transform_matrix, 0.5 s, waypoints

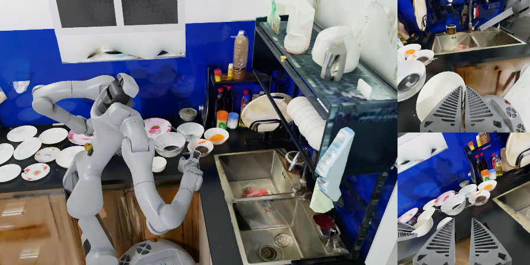R 301 80 228, 22 88 -43, 84 -40 -38, 35. L 108 255 168, 72 -31 -62, -41 -91 -3, 5. Camera -217 -1385 1468, 31 77 -56, 93 -37 0
right matrix: 0.501 0.836 0.223 0.301 0.275 -0.398 0.875 0.080 0.821 -0.377 -0.429 0.228; gripper: 0.035
left matrix: 0.553 -0.414 0.724 0.108 -0.274 -0.910 -0.311 0.255 0.787 -0.026 -0.616 0.168; gripper: 0.005

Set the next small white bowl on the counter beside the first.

right matrix: 0.500 0.837 0.224 0.301 0.276 -0.399 0.875 0.080 0.821 -0.376 -0.430 0.228; gripper: 0.036
left matrix: 0.561 -0.402 0.724 0.045 -0.426 -0.890 -0.163 0.306 0.710 -0.217 -0.670 0.102; gripper: 0.000
